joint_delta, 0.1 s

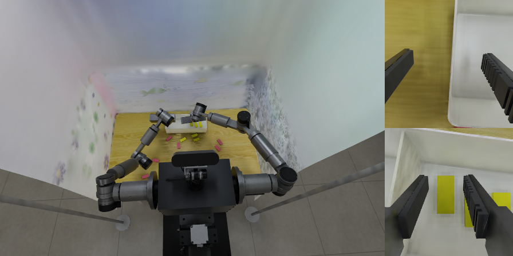R joints -12 111 -11 -35 62 60 61, 565 -12 68, 50 5 -87, 11 -99 0, 28. L joints -124 -105 129 -81 3 102 -39, 546 179 82, 34 2 -94, -3 -100 -3, 54. Camera -182 24 1338, 47 -3 -88, -6 -100 0

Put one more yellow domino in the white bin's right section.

R518489501470507514512507 L497498500483499520500511
